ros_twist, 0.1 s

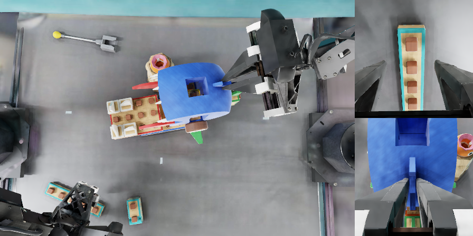R 108 -117 265, -13 71 -69, 98 19 1, 6. L -166 202 54, -2 0 -100, -93 36 2, 51. Camera -13 -23 721, 12 0 -99, 2 -100 0

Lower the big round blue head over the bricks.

right_twist: {linear: {x: 0.003, y: -0.002, z: -0.024}, angular: {x: 0.00, y: 0.00, z: 0.00}}
right_gripper: {position: 0.000}
left_twist: {linear: {x: 0.000, y: 0.000, z: 0.000}, angular: {x: 0.00, y: 0.00, z: 0.00}}
left_gripper: {position: 0.049}
